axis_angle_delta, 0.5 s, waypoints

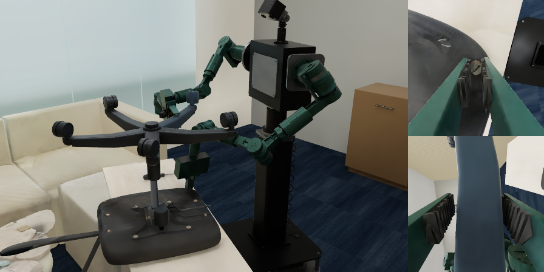R 514 178 431, 1 100 -10, -11 -9 -99, 52. L 442 100 79, 5 -24 -97, -98 -19 0, 12. Camera 939 1681 928, -32 -88 -34, -94 34 0

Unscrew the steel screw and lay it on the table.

right position: 0.1 0.1 0.6; rotation: 0.76 -0.65 -0.07 0.9; gripper: 0.0
left position: -0.1 0.0 0.1; rotation: -0.55 0.72 -0.42 0.4; gripper: 0.0
